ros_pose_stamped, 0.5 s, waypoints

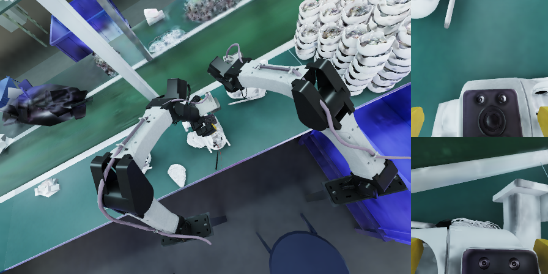R 509 -103 100, 61 -40 -69, -23 -92 33, 94. L 376 94 114, 17 -44 -88, -98 -13 -13, 94. Camera 6 6 719, 43 18 -89, -22 -93 -29
right_pose: {position: {x: 0.5089, y: -0.1028, z: 0.1000}, orientation: {x: 0.918, y: -0.051, z: 0.341, w: 0.197}}
right_gripper: {position: 0.0940}
left_pose: {position: {x: 0.3758, y: 0.0944, z: 0.1138}, orientation: {x: 0.718, y: -0.652, z: 0.219, w: 0.108}}
left_gripper: {position: 0.0940}

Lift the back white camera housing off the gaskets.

right_pose: {position: {x: 0.5134, y: -0.1155, z: 0.0992}, orientation: {x: 0.919, y: -0.051, z: 0.339, w: 0.198}}
left_pose: {position: {x: 0.3690, y: 0.0990, z: 0.0919}, orientation: {x: 0.733, y: -0.643, z: 0.195, w: 0.105}}
